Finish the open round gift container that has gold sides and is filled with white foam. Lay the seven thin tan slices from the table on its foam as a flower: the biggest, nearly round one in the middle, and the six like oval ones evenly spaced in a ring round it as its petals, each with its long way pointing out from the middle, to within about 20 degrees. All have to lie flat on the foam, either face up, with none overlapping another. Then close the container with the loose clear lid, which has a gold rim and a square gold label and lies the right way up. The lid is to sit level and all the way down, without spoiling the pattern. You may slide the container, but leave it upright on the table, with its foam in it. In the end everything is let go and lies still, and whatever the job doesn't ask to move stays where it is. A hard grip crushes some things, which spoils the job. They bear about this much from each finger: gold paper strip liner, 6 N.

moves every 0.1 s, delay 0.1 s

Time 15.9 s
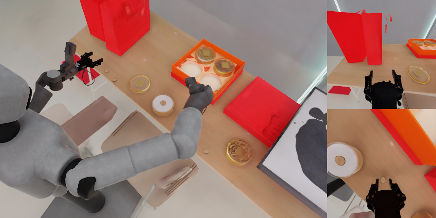C560 R535771399498598521599500511038e514667319 L413742473559525577580499440070e334738352

R499509499500501500495
R499506500500501501494
R499503501
R500502501501500500495
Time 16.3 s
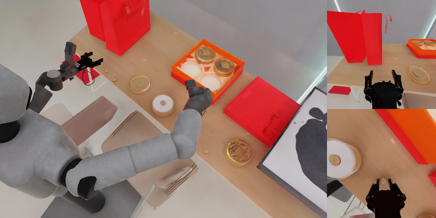C560 R535774398498598521599500510033e514669319 L413742473559525577580499440070e334738352

R499502502
R498503500500500501492
R498504499500500501494
R497503499500500501487
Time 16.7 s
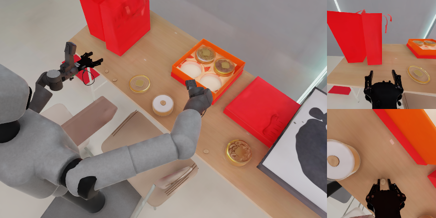C560 R536775398499598522599499510026e514669319 L413742473559525577580499440070e334738352

R497503499499500501489
R497503498499500501493
R497502499500500501495
R497502498500500500495
